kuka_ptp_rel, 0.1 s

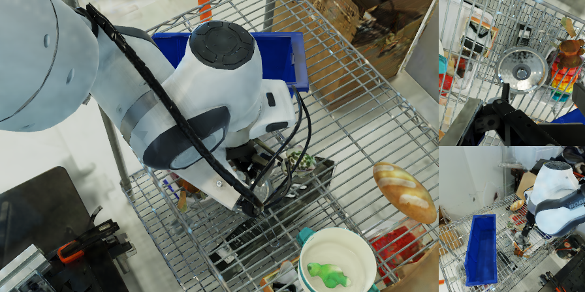R joints 9 22 2 -128 4 156 -20, 560 114 148, 8 7 -99, -46 89 3, 71. Camera 341 -244 931, 24 44 -86, 88 -48 0

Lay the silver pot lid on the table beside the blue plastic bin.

PTP_REL {A1 -0.03, A2 0.74, A3 0.00, A4 -0.08, A5 0.06, A6 0.91, A7 -0.23}
GRIP(70.9)
